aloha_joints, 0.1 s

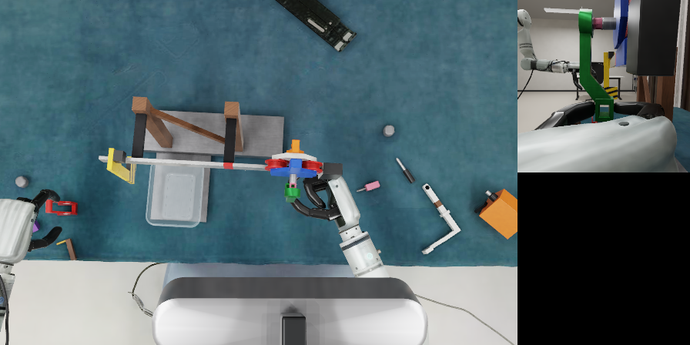R joints -18 -128 54 -91 6 -19 -90, 363 -45 209, 6 97 25, 100 -6 1, 19, tips 2 105 107, -9 122 136, -14 82 80, -29 82 69, -48 84 66. L joints -3 -62 -10 -89 98 75 -5, 319 389 187, 28 -54 -79, 94 -2 34, 47, tips -3 90 119, 13 130 139, 14 82 75, 29 81 63, 47 85 58. Camera 218 13 1135, 19 0 -98, 0 -100 0
[-0.049, -1.077, -0.177, -1.558, 1.703, 1.317, -0.096, 0.49, -0.003, 0.090, 0.119, 0.013, 0.130, 0.139, 0.014, 0.082, 0.075, 0.029, 0.081, 0.063, 0.047, 0.085, 0.058, -0.311, -2.227, 0.943, -1.591, 0.100, -0.334, -1.577, 0.20, 0.002, 0.105, 0.107, -0.009, 0.122, 0.136, -0.014, 0.082, 0.080, -0.029, 0.082, 0.069, -0.048, 0.084, 0.066]

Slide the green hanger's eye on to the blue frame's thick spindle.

[-0.049, -1.077, -0.177, -1.558, 1.703, 1.317, -0.096, 0.56, -0.003, 0.091, 0.119, 0.013, 0.129, 0.139, 0.014, 0.082, 0.075, 0.029, 0.081, 0.063, 0.047, 0.085, 0.058, -0.311, -2.227, 0.943, -1.591, 0.101, -0.334, -1.578, 0.00, 0.002, 0.105, 0.107, -0.009, 0.122, 0.136, -0.014, 0.082, 0.080, -0.029, 0.082, 0.069, -0.048, 0.084, 0.066]
